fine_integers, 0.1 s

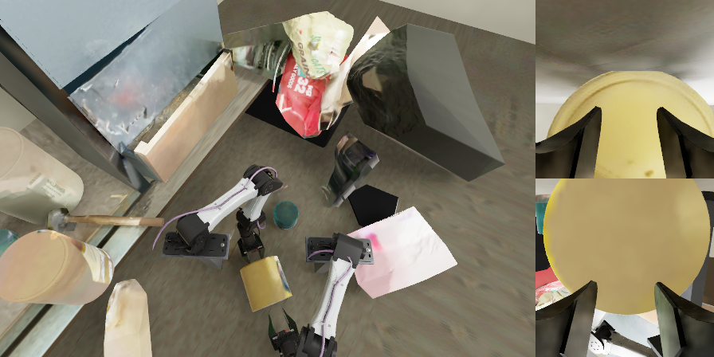R -195 -43 117, 76 33 -56, -39 92 0, 52. L 17 55 44, -51 -21 -83, 40 -92 -1, 49. Camera -189 -18 1234, 46 3 -89, 4 -100 -1
-19501,-4296,11682,-4390,21348,2307,5181,1698,5520,4369,28478,5919,-8597,4923

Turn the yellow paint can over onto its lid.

-19105,-4322,11579,-4475,21269,2266,5258,1675,5499,4398,28457,5920,-8622,4902
